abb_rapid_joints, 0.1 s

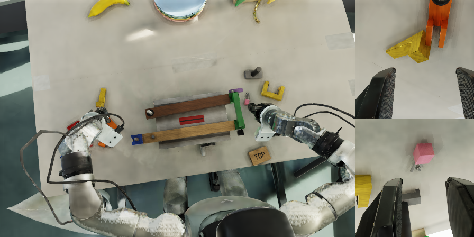R joints -75 -79 86 -14 -46 -16 35, 317 -171 54, 50 14 -86, 9 97 21, 28. L joints -74 83 -78 32 34 -44 -32, 328 334 86, 43 11 -90, -59 79 -19, 40. Camera 176 101 833, 16 -2 -99, -10 -99 0
T_ROB_R: MoveAbsJ [-75.0,-78.6,85.6,-13.7,-46.1,-16.0,34.6], vmax, fine, tool0;
T_ROB_R: g_MoveTo 27.9;
T_ROB_L: MoveAbsJ [-74.1,83.2,-78.3,31.9,34.1,-44.1,-31.5], vmax, fine, tool0;
T_ROB_L: g_MoveTo 40.2;

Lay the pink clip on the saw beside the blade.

T_ROB_R: g_MoveTo 29.0;
T_ROB_L: MoveAbsJ [-71.1,82.9,-79.5,28.9,38.5,-38.1,-28.0], vmax, fine, tool0;
T_ROB_L: g_MoveTo 41.7;
